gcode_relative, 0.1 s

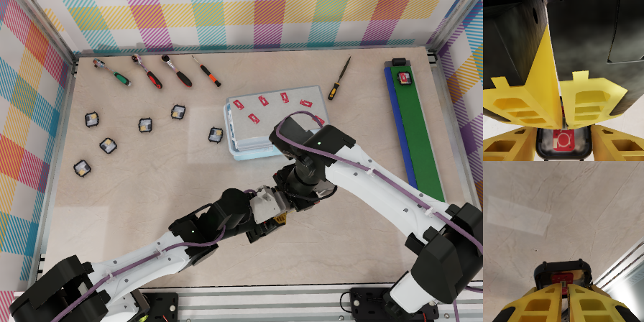R 219 -52 128, -21 26 -94, -91 -40 10, 4. L 211 -34 118, 33 -80 -51, -92 -38 0, 37. Camera 28 38 902, 36 1 -93, -2 -100 -2

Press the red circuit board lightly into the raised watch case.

T1 G91 G1 X2.6 Y-6.4 Z3.3 A2.5 B-1.5 C5.9 S4.0
T2 G91 G1 X-0.3 Y-0.3 Z-0.3 A0.0 B0.0 C0.0 S0.0
